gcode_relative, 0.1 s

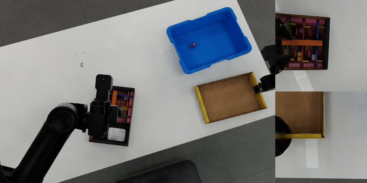R 302 -522 34, -1 1 -100, -4 -100 -1, 9. L 380 82 119, 21 -17 -96, -38 -92 8, 30. Camera 209 37 1024, 23 -7 -97, -29 -96 0

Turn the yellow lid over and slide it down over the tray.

T1 G91 G1 X6.2 Y14.8 Z16.8 A1.7 B-1.5 C0.6 S0.0
T2 G91 G1 X-2.4 Y-2.0 Z18.5 A-6.7 B0.4 C0.8 S45.4
